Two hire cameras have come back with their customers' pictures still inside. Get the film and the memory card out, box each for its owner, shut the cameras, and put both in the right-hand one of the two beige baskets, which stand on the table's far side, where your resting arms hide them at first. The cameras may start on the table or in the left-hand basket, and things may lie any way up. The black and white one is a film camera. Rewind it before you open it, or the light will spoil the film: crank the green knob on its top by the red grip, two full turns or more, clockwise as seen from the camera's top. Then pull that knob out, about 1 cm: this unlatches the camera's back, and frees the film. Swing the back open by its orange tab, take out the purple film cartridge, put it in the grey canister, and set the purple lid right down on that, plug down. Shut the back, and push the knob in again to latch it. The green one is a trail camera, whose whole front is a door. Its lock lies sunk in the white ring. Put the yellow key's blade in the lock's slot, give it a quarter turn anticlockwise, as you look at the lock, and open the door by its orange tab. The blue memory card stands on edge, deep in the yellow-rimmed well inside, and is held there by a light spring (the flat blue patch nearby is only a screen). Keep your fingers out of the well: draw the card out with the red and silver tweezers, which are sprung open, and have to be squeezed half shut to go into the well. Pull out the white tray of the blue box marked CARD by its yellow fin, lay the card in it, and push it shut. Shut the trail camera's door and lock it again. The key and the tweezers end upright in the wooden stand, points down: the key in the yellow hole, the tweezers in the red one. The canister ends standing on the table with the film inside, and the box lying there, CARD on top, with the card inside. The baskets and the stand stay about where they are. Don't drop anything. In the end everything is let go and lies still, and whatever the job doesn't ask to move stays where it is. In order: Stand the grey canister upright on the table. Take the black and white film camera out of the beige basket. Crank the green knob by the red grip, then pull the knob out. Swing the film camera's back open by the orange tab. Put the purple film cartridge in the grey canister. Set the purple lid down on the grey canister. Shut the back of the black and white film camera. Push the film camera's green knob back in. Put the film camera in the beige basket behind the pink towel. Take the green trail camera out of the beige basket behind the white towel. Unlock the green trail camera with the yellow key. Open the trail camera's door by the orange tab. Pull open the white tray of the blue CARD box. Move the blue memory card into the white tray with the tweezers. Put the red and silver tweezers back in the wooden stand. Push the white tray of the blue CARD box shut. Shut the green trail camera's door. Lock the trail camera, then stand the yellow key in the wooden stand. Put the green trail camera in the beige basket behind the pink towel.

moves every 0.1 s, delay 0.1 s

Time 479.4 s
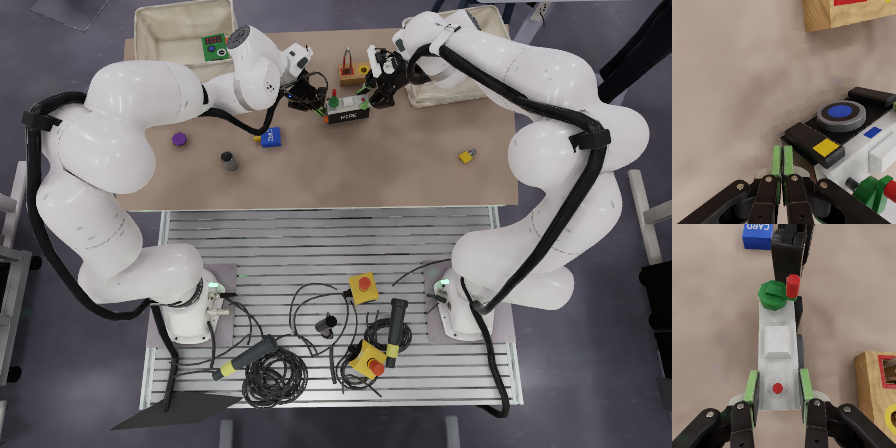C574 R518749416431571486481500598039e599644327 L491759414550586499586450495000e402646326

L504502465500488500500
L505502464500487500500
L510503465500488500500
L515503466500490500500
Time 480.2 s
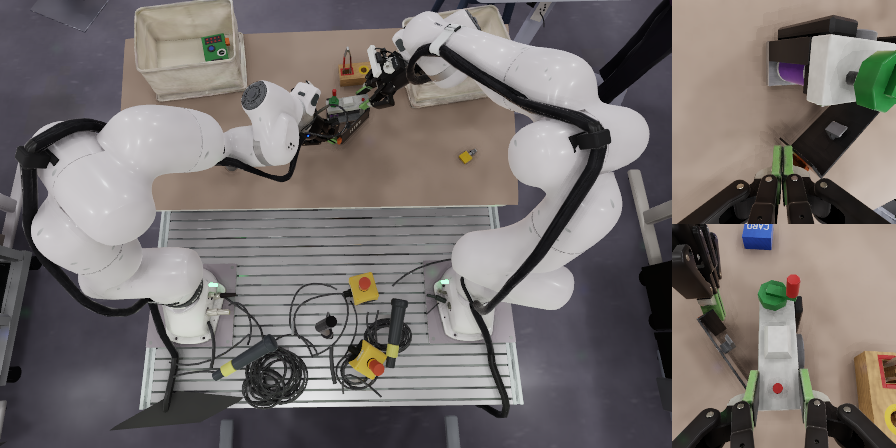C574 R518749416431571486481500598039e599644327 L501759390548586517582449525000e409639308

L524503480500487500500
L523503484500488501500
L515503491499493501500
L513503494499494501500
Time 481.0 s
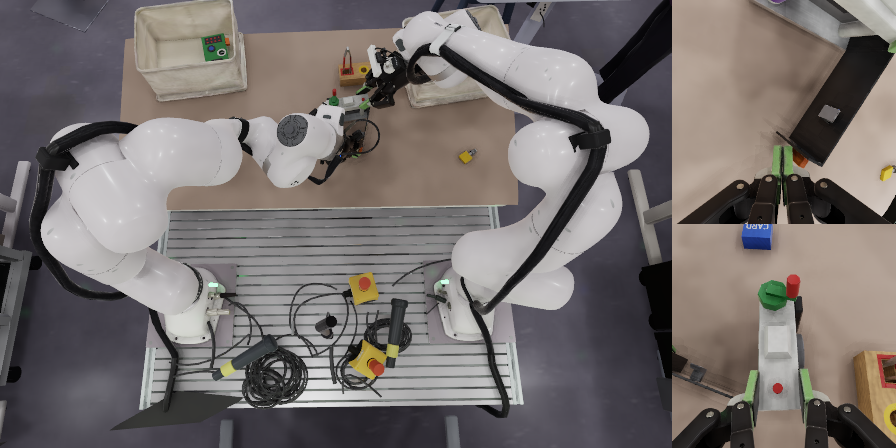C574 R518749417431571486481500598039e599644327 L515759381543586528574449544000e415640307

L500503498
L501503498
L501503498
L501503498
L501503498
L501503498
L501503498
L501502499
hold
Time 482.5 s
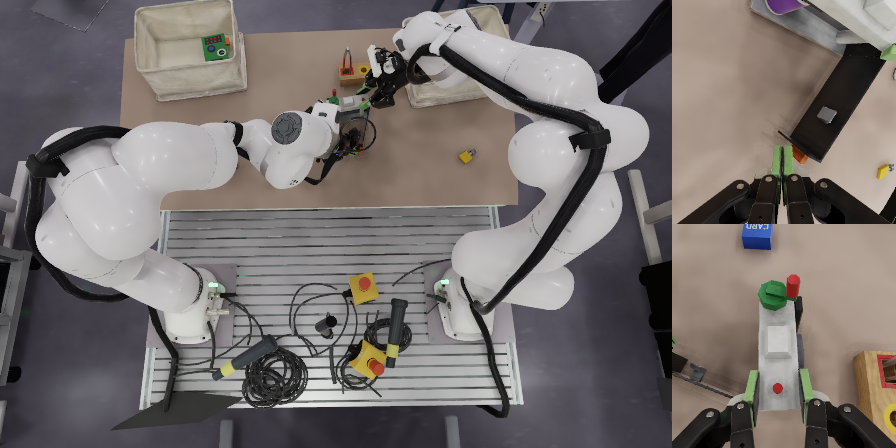C574 R518749417431571486481500598039e599644327 L512755380542586528574449543001e413639303

L492478506509500511535
L491487514512502515526
L491488516513501515517
L493495525517501519508
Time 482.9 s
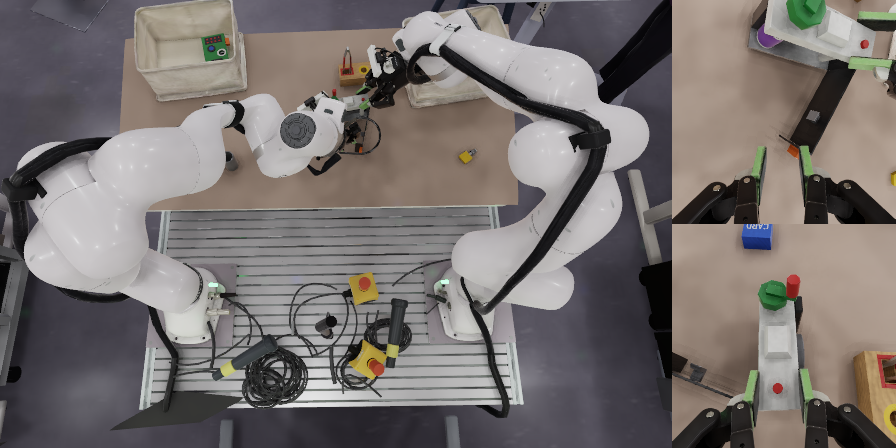C574 R518749417431571486481500598039e599644327 L509747383528588539584458535034e410637298

L491505531519503523500
L491505537521502526500
L495508528516501520500
L495507521512500516500
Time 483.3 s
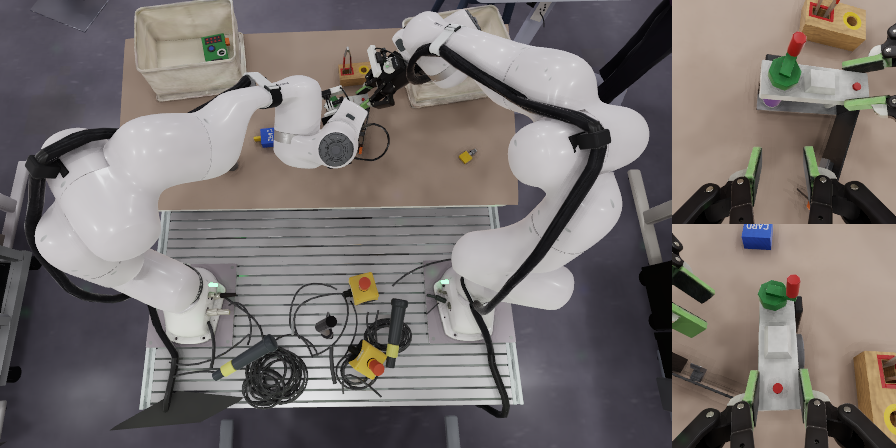C574 R518749416431571486481500598039e599644327 L504749395501580560595481523038e414640305

L495502519510501514500
L495501517510501515500
L498501510506501509500
L500501503502500503500
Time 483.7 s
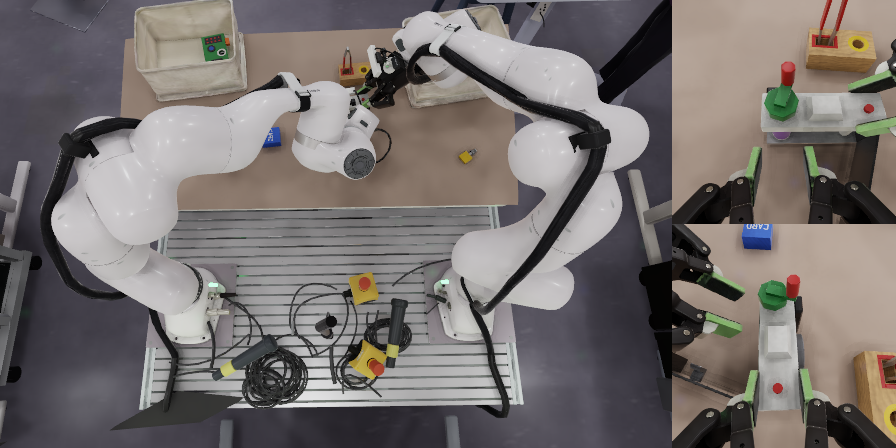C574 R518749416431571486481500598039e599644327 L502750402486570570598499520038e419643311

L499497500
L498498500
hold
hold
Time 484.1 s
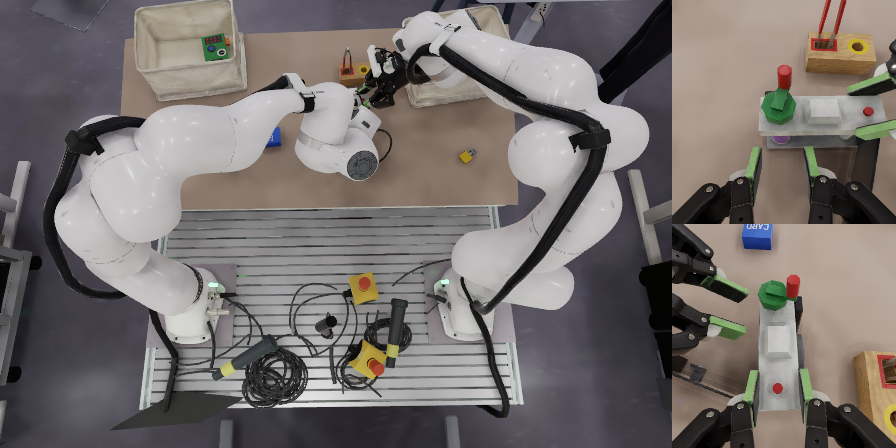C574 R518749416431571486481500598039e599644327 L502750403486569571598499520038e420644312

hold
hold
hold
hold
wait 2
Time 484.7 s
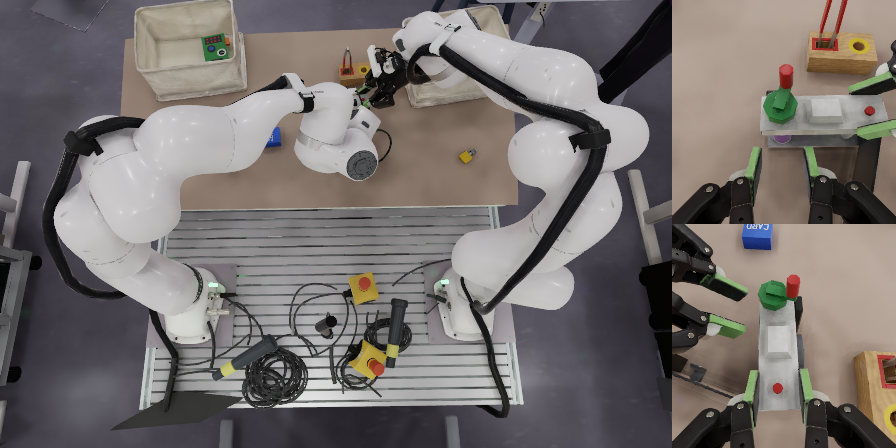C574 R518749416431571486481500598039e599644327 L502750403486569571598500520038e420644312

L498506505
L496513511499500500500
L497518516
L499518518
L501512514
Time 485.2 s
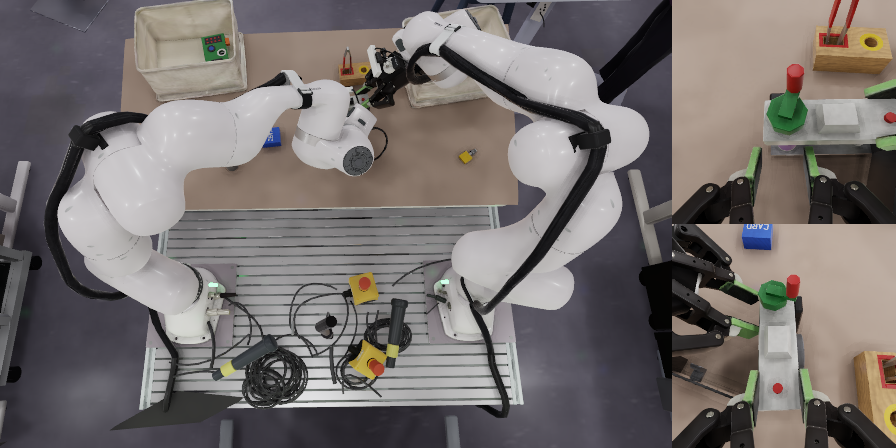C574 R518749416431571486481500598039e599644327 L499755407485570569598500520038e420645315

L501510511
L501505507
L502502504
L502500501500500500461
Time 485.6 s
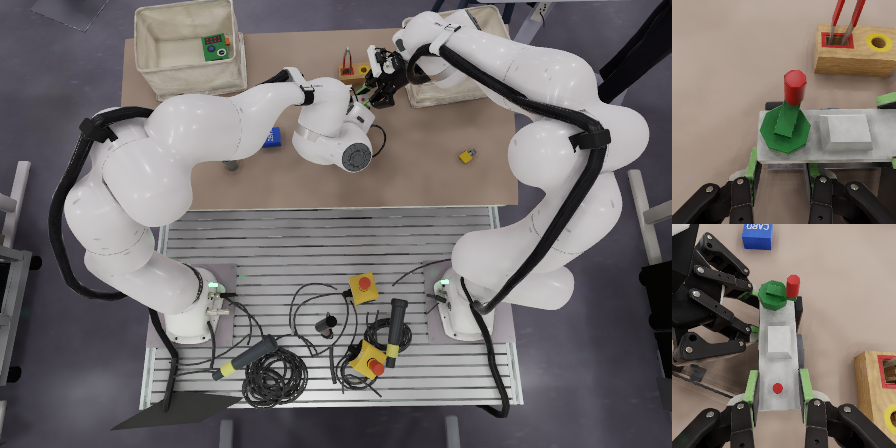C574 R518749416431571486481500598039e599644327 L499758410486570570598500520038e421647319

L501500500500500500461
L501501500500500500464
L500500501500500500474
L500500501500500500475
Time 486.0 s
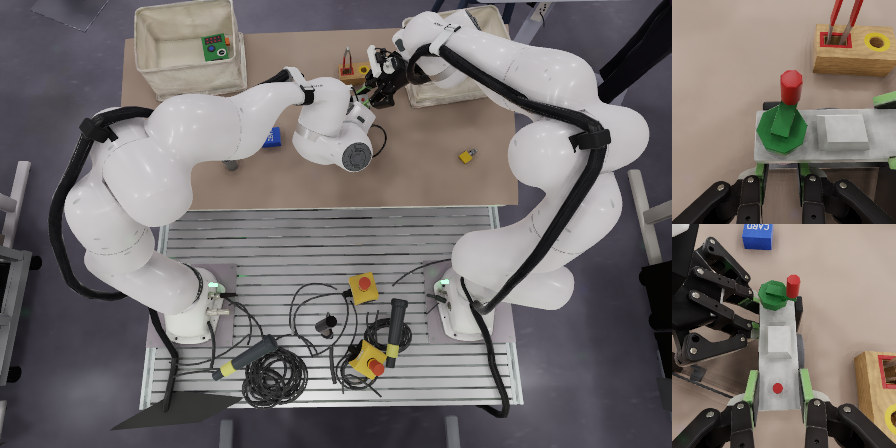C574 R518749416431571486481500598039e599644327 L500758410486571569598500520024e421647319

L500500501500500500475
L501500495
L502500489
L503499483
L502498482
L499491481
L497485478
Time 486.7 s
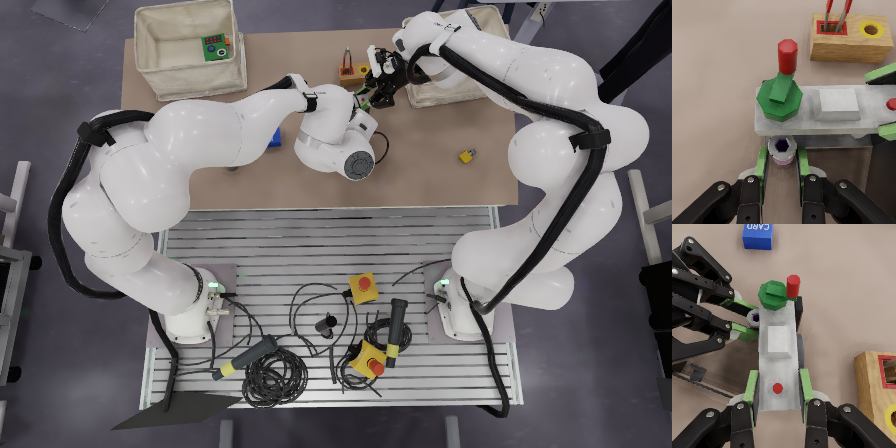C574 R518749416431571486481500598039e599644327 L501758404486571569598500520024e421645315

L478487471
L461495467
L450502468
L455500471
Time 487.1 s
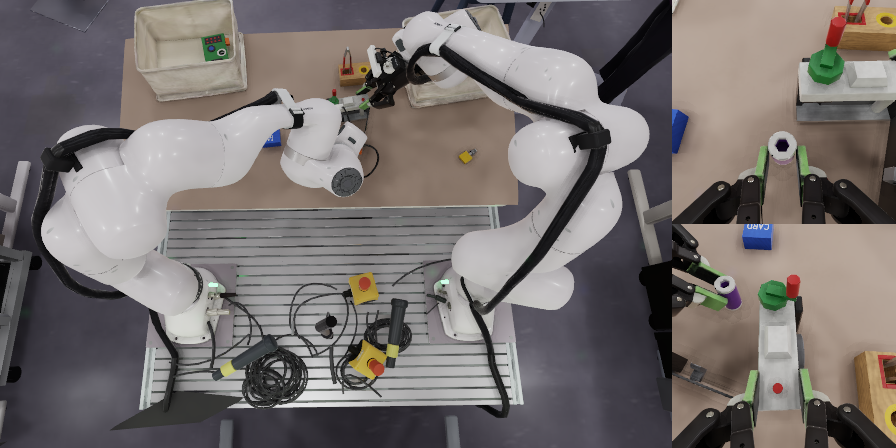C574 R518749416431571486481500598039e599644327 L491754392485570569598500520024e415640304

L473499491
L489501508500501500490
L504502527
L508504531
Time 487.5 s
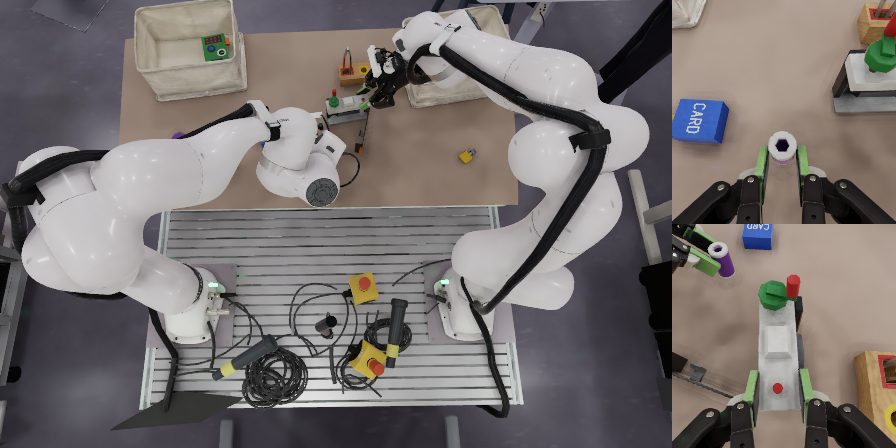C574 R518749416431571486481500598039e599644327 L481754389486570570598500520024e410637295

L508501519
L504500506
L501499498
hold
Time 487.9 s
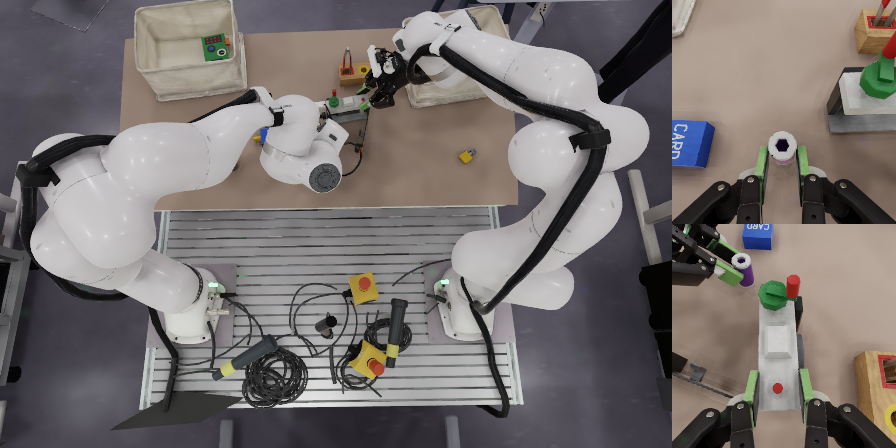C574 R518749416431571486481500598039e599644327 L483755396486571569598500519024e412638301

hold
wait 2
L500507500
L500514500
L500516500
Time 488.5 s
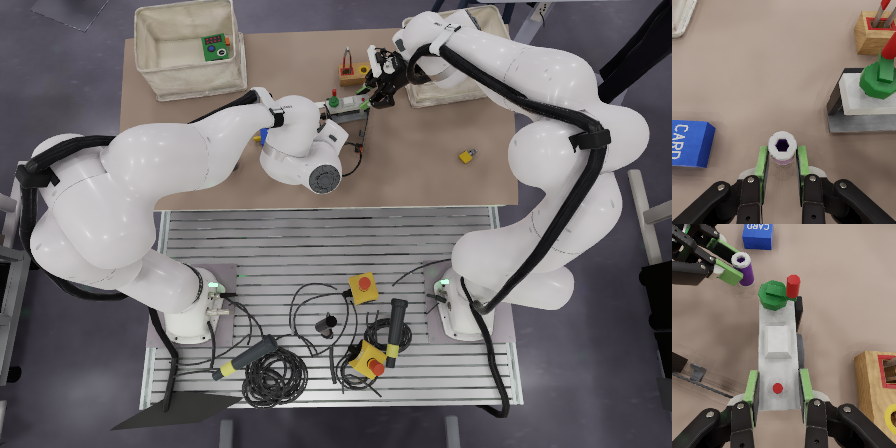C574 R518749416431571486481500598039e599644327 L482756395486570570598500519024e412638301

L501512501
L502504502
L501502501
L501500501500500500521
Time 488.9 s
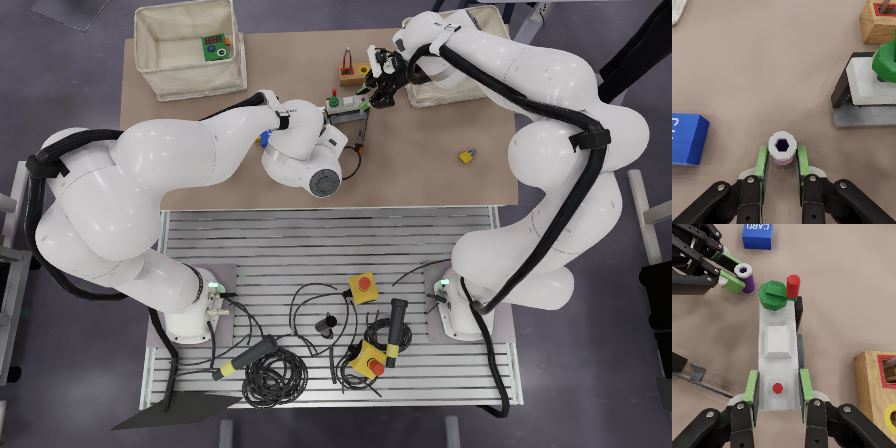C574 R518749416431571486481500598039e599644327 L482760395486571570598500519024e413639304

L501500500499500500521
L501500500499500500521
L501500500500500500514
L501486494500500500505
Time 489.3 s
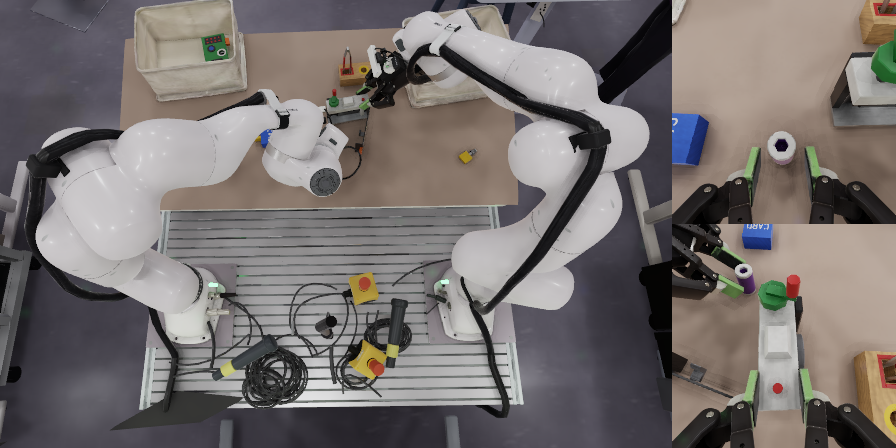C574 R518749416431571486481500598039e599644327 L483760395486571569598500519043e413639303

L502472488
L500459490489500499500
L498473495488500499500
L498475504482500497500
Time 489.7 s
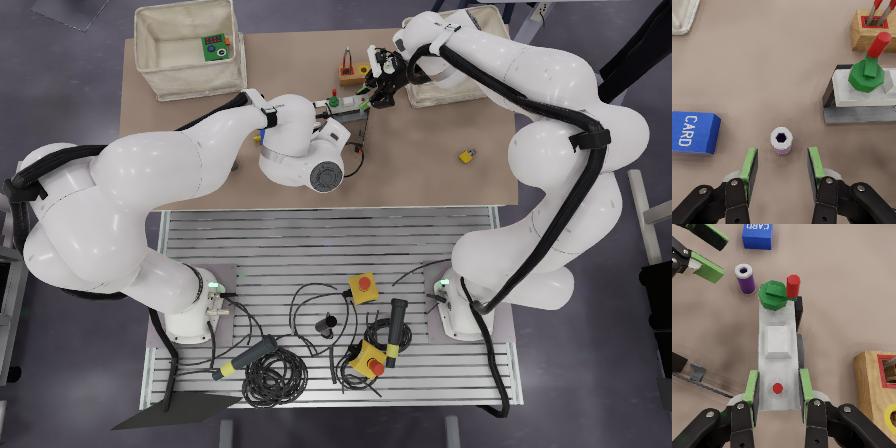C574 R518749416431571486481500598039e599644327 L483748392487575565598500520045e409637295

L500487500487500498500
L502483503480501497500
L499492503484500498500
L500491508474501496500
